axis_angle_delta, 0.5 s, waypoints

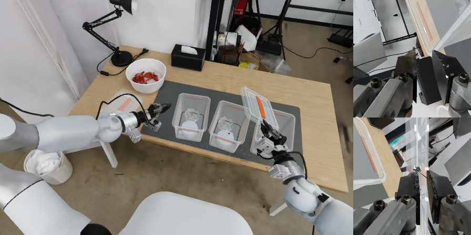R 570 -195 244, 92 37 -10, 26 -42 87, 10. L 597 199 185, 78 -54 -30, -14 32 -94, 19. Camera 37 7 924, 56 16 -81, 26 -97 -1

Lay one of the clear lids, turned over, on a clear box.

right position: -4.3 -6.8 -7.5; rotation: -0.84 -0.40 -0.37 30.5; gripper: 0.0
left position: -1.0 15.1 -2.6; rotation: 0.88 0.11 -0.46 30.3; gripper: 1.9
